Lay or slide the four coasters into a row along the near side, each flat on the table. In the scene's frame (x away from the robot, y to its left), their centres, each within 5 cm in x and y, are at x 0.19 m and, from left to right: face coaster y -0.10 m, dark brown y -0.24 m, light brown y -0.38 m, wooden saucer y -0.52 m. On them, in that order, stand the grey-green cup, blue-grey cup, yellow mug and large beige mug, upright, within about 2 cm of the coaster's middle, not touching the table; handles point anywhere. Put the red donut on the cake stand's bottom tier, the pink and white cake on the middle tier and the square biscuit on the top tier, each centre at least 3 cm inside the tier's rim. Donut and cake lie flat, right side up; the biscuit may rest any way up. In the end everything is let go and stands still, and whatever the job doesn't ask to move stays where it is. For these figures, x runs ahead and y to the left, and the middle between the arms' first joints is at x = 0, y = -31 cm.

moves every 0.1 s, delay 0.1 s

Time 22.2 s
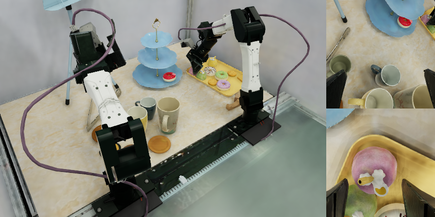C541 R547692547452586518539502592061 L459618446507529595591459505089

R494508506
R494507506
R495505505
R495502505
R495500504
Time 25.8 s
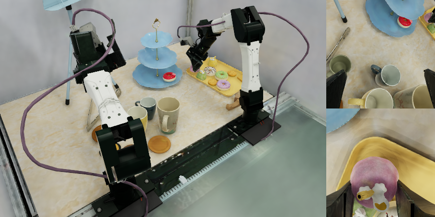C541 R547689547453587517540504591044 L459618446507529595591459505089

R501478505504500502500
R500478505504500502500
R500479505504500502500
R499485505503499502500
R499493503
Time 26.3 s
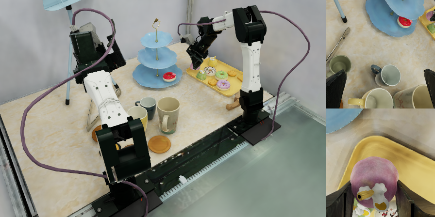C541 R546685547452586519540502591044 L459618446507529595591459505089

hold
R501503499
R500503500
R500503500
R499503500
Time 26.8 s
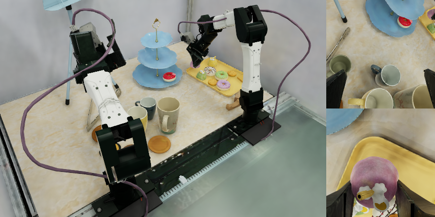C541 R546683547452585520540501592044 L459618446507529595591459505089

R499503500
R499503500
R500503500
R500503501
R500503501
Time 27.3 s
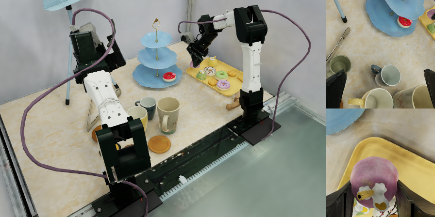C541 R546683547451585520540501592044 L459618446507529595591459505089

R500503501
R500503500
R496495496502499504500
R492487491505497509500
R488478485508495515500
R485469479510493519500
R482460480513492523500
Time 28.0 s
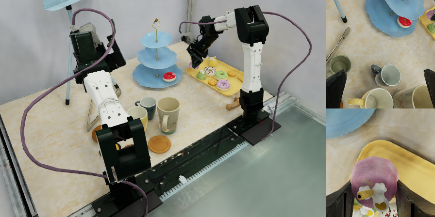C541 R545682545445581520537503593044 L459618446507529595591459505089

R478458483514491525500
R477462482513490526500
R476465482511490526500
R473466481510490527500
R472465482510490527500
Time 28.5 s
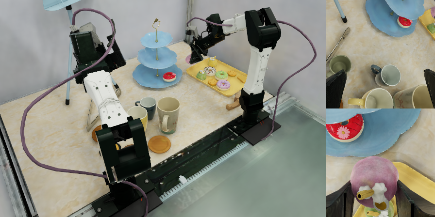C541 R539671539425562523528499596044 L459618446507529595591459505089

R467465483508491524500
R462465485507492521500
R455462495508494516500
R448460501508496512500
R451476504505498508500
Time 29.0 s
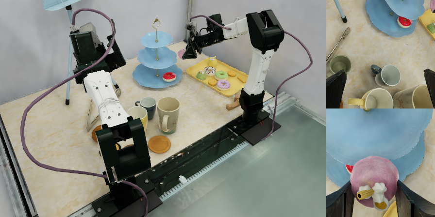C541 R527660535410538520520496598044 L459618446507529595591459505089

R457489509503501505500
R473502509501504502500
R480511507499505500500
R483508507501505501500
R483506507501504501500
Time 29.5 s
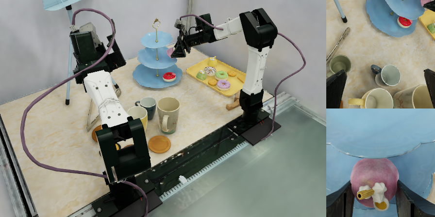C541 R514660536408535517516496599044 L459618446507529595591459505089

R486507505501503501500
R490506504501503501500
R492504504502503501500
R493504502502503501500
R494506500501503500500
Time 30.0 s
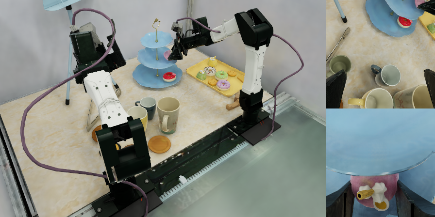C541 R511663537408535517517497599044 L459618446507529595591459505089

R495507499
R495509499
R495510499
R496510499
R497508498
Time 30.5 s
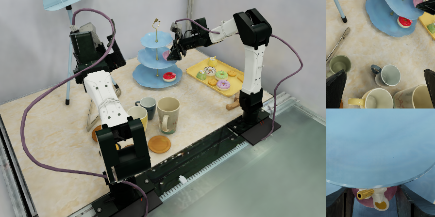C541 R510664537408534518517496598044 L459618446507529595591459505089

R498506498
R498506498
R498506497
R499507497
R500506497
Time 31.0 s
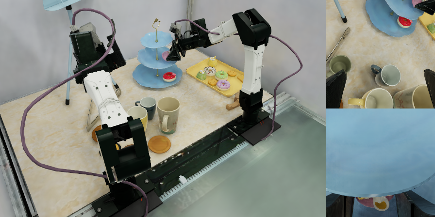C541 R509665537408534519518495598044 L459618446507529595591459505089

R501503500
hold
hold
hold
hold
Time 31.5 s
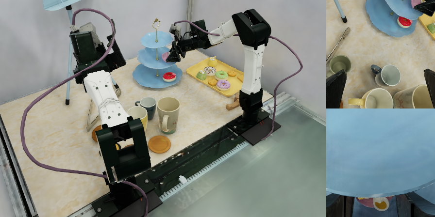C541 R509666537408535520520496598044 L459618446507529595591459505089

R500500499499500500518
R500500499499500500518
R500500499499500500515
hold
hold
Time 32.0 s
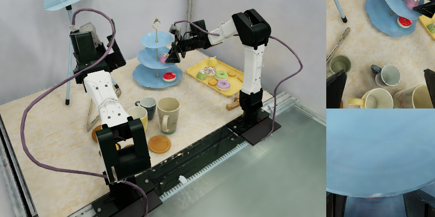C541 R509666537408535520520496598062 L459618446507529595591459505089

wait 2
R508497498
R516493496
R526488494
R533480492
R540473492502498501500
R543474490503497501500
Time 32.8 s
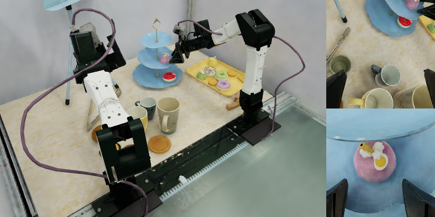C541 R515665536409536521522498598062 L459618446507529595591459505089

R544483487501500499500
R546491485500503498500
R546497486499507497500
R547499488498510497500
R547501491498512496500
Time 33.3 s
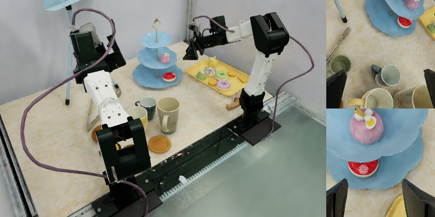C541 R532660533411537528529497596062 L459618446507529595591459505089

R547502493498513496500
R548505494498515495500
R549507495498516495500
R550508495497516495500
R550508496497516495500
